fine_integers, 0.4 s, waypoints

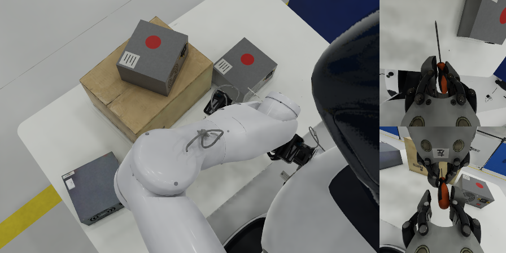R 277 -142 140, 96 25 -7, 26 -93 25, 42. L 325 -130 145, 33 -17 -93, 25 -93 26, 17. Camera 145 224 1082, 27 -23 -93, -66 -76 0
27721,-14178,14020,22225,5850,21398,4247,32532,-12963,14532,28514,4247,4482,1697

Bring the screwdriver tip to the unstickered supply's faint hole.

27819,-14363,14032,22194,5819,21327,4354,32131,-8445,17334,28724,3535,4638,0
